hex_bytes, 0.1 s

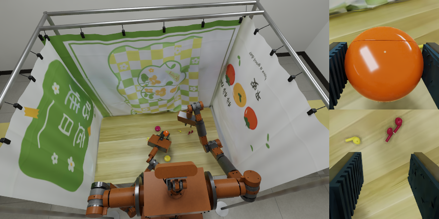R 165 1205 635, 8 99 12, 92 -3 -39, 34. L -13 1301 603, 39 39 83, 91 -2 -41, 48. Camera 1395, -1 84 54, 100 2 0

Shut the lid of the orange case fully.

82B8838148097F87B98BA7707648748C96F7776EED
